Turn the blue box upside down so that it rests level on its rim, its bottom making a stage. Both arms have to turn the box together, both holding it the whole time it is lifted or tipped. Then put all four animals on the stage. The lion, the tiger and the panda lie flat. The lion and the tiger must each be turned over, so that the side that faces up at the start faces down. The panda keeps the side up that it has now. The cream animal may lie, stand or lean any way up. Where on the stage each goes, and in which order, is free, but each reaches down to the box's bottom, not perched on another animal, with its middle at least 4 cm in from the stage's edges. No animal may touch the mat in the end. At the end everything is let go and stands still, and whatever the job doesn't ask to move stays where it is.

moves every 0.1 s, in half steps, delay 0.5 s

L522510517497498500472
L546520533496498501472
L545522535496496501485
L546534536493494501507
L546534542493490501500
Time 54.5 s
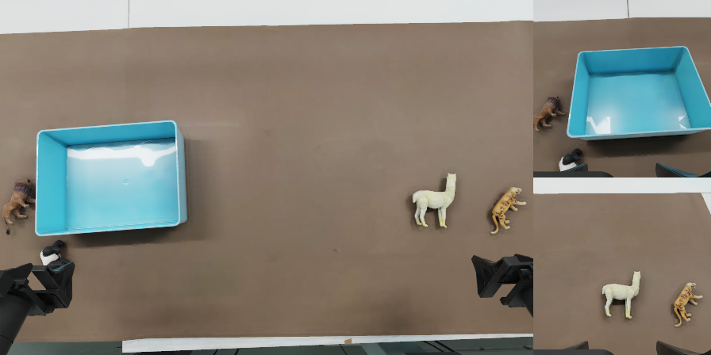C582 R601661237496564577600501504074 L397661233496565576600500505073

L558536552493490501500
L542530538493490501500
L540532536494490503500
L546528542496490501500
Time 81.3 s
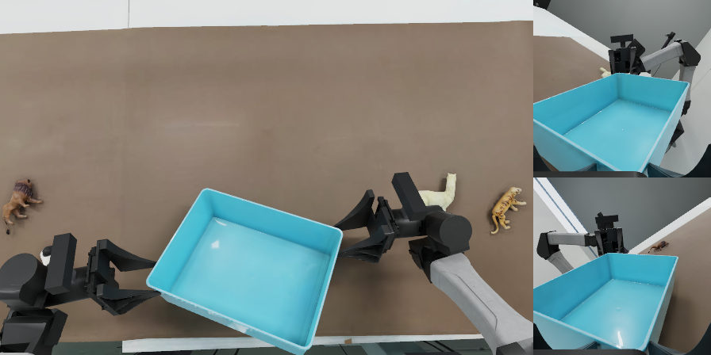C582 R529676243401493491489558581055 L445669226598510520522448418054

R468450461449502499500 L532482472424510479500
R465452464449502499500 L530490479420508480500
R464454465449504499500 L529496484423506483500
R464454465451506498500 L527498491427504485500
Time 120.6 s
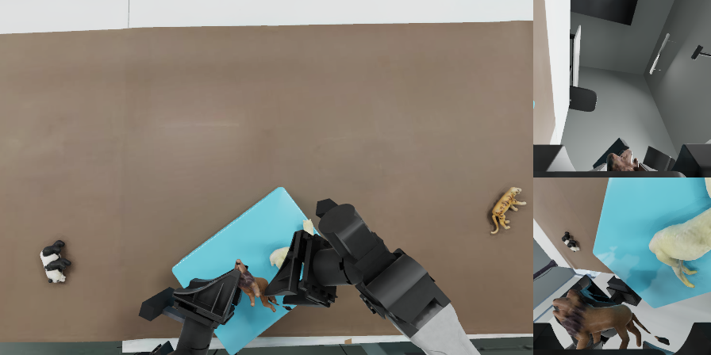C582 R500657220430570487569561461044 L485655232530481593474404489033

R494514494
R496514496
R496514496
R496514496
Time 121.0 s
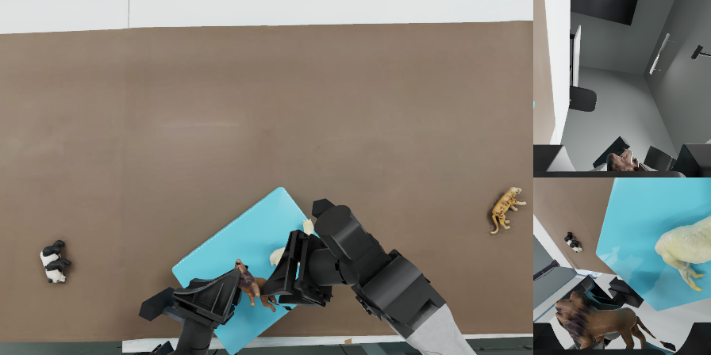C582 R498657220429570488568562461044 L485655232530481593474404489033

R496512496497498497460
R497510497497498497460
R499504499500500500472
R499500499500500500488 L501496499
R499500499500500500489 L503496497
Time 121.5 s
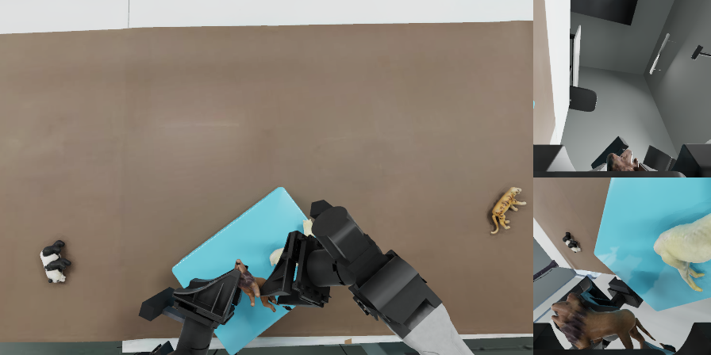C582 R498658220430570488568561460044 L485655232530481593474404489033

R499500499500500500489 L503496497
L503496497
L503496497
L503496497
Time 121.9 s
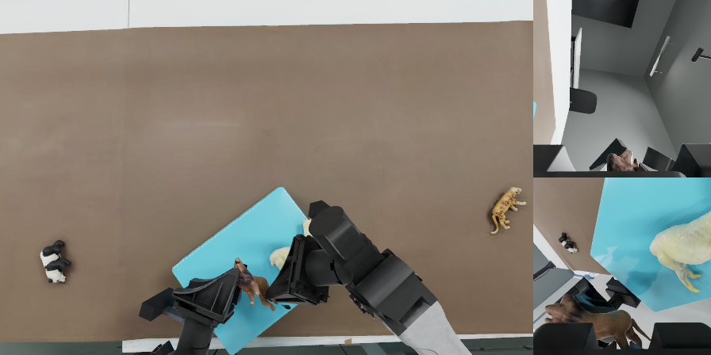C582 R497659219431571486569560460012 L485656233528481594474404489032

L503496497
L503496497
L503496497
L503496497
L503496497
L503496497
L503496497
L503496497
L501496499
L501496499
hold
hold
L501496499
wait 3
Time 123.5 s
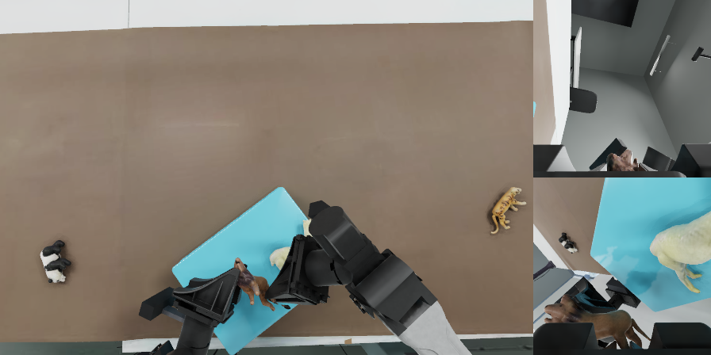C582 R497659219431571486569560460012 L485656233529481594474404489032

hold
L501498499500500500520
L501498499500500500520
L501498499500500500519
R504496504 L494500503
R507496510 L490504507497492497500
R507496510 L489502505497494497500
R506496506 L490502507497494497500
R503496503 L490502507497494497500
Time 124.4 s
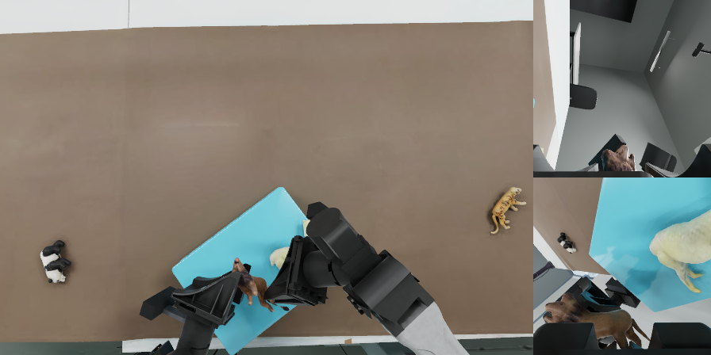C582 R497660218431571486570559460012 L486655232532480593474404488052

R503496503 L487502501497494497500
R503496503 L486500494499494496500
R503496503 L486500488
R503496503 L485500484
R504498504 L482502481
R504500507 L483504483
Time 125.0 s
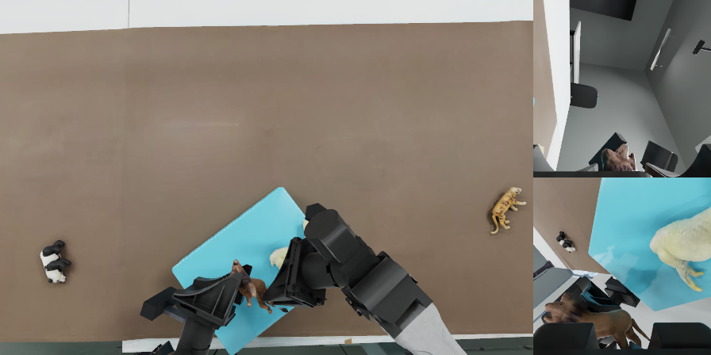C582 R496660218431571486570559460012 L486655232532481593475404489052

R504500507 L487506487
R503502509 L490506490
R503502509 L492506491
R504502507 L492508491
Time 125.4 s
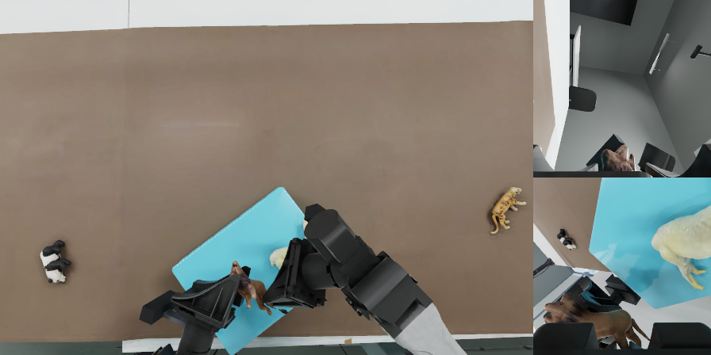C582 R496659217431570484570560460012 L485654231529481594474404488052

R503502506 L496508493
L499506496
L500504497
hold
